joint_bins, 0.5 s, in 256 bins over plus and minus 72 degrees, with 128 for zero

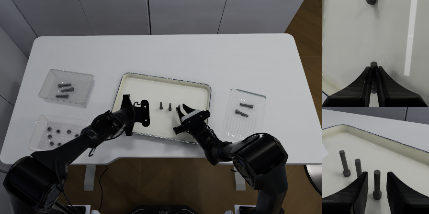R joints 34 112 -32 3 -61 1, 373 -72 50, 84 47 -27, 49 -87 -1, 22. L joints -31 96 -53 18 15 43, 363 104 48, 55 -19 -81, -83 -5 -55, 6. Camera -14 -14 869, 44 2 -90, 1 -100 -2

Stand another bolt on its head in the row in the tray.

115 88 129 137 184 165 59 138 150 146 140 40 57 0
